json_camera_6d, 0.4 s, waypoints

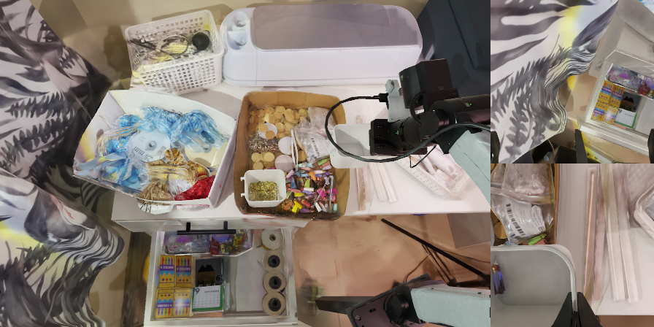R 281 -43 668, -7 8 99, 100 2 7, 2. L -391 193 417, -18 -7 98, 92 -36 15, 98. Camera 776, 0 -39 -92
{"right": {"position": [0.281, -0.043, 0.668], "rotation": [0.010, -0.997, 0.079, 0.998, 0.015, 0.066], "gripper": 0.002}, "left": {"position": [-0.391, 0.193, 0.417], "rotation": [-0.345, -0.930, -0.126, 0.920, -0.362, 0.147], "gripper": 0.098}}

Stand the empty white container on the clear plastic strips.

{"right": {"position": [0.360, -0.020, 0.667], "rotation": [0.004, -0.998, 0.068, 0.996, 0.010, 0.088], "gripper": 0.000}, "left": {"position": [-0.391, 0.193, 0.417], "rotation": [-0.345, -0.930, -0.127, 0.920, -0.362, 0.147], "gripper": 0.098}}
